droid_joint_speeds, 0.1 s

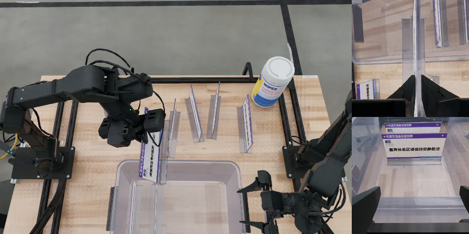R joints 58 71 40 -11 49 36, -188 -181 188, 1 88 -47, 100 -2 0, 80. L joints 5 94 108 -80 20 99, -26 101 312, -31 -40 -86, 7 89 -44, 4. Camera -312 16 1037, 44 0 -90, -1 -100 0

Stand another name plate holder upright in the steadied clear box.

[0.00, -0.01, 0.01, -0.02, 0.00, 0.00, 0.00, -0.19, 0.06, 0.09, -0.01, -0.04, -0.20, 1.00]
